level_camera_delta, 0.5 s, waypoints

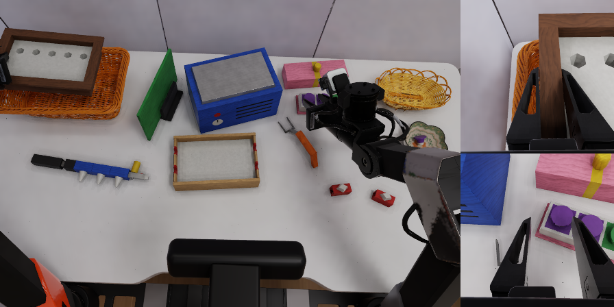R 205 664 439, -28 52 80, 94 1 33, 35. L -480 580 488, 0 48 88, 100 7 -4, 19. Camera 744, 2 91 41, 100 -2 0

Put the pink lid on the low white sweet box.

R525486619484526496501 L500500500500500500481
